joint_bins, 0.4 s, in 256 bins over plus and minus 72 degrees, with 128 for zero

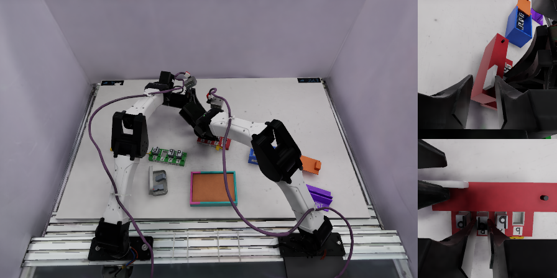R joints 45 131 105 -40 36 54, 422 7 53, 65 -18 -73, -28 -96 -1, 15. L joints -12 152 133 -46 79 40, 489 31 92, -13 -97 -18, -91 5 41, 35. Camera -172 7 881, 56 1 -83, -2 -100 -2

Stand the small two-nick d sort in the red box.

128 129 130 127 128 128 0 128 128 128 128 128 128 106
